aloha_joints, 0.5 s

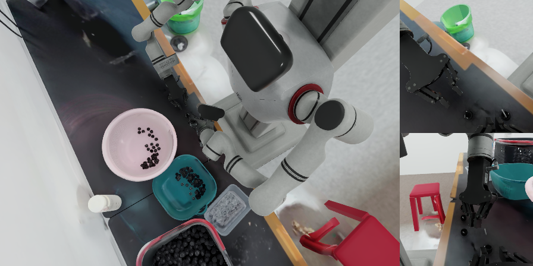R joints 15 93 -115 -42 -61 -80 51, 218 -149 46, -1 87 -50, 100 2 0, 23. L joints -47 -103 151 86 108 43 -109, 196 -65 37, -11 -56 -82, -73 61 -31, 8. Camera 346 219 1046, -13 -22 -97, -86 50 0
[-0.824, -1.795, 2.627, 1.494, 1.883, 0.744, -1.899, 0.12, 0.256, 1.624, -2.015, -0.727, -1.070, -1.398, 0.889, 0.36]

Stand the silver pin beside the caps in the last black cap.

[-1.005, -1.850, 2.646, 1.474, 1.964, 0.864, -1.778, 0.10, 0.260, 1.617, -2.010, -0.713, -1.065, -1.410, 0.878, 0.35]
